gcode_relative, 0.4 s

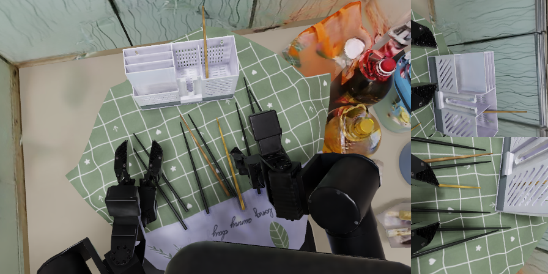R 304 -89 87, 46 8 -88, 12 -99 -2, 23. L 331 145 185, 89 -12 -43, -15 -99 -3, 19. Camera 176 35 908, 21 -3 -98, -16 -99 0

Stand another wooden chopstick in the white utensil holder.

T1 G91 G1 X11.5 Y36.9 Z-28.8 A-1.9 B8.5 C-0.7 S20.4
T2 G91 G1 X-43.7 Y67.3 Z-19.5 A1.1 B6.4 C-0.9 S19.8
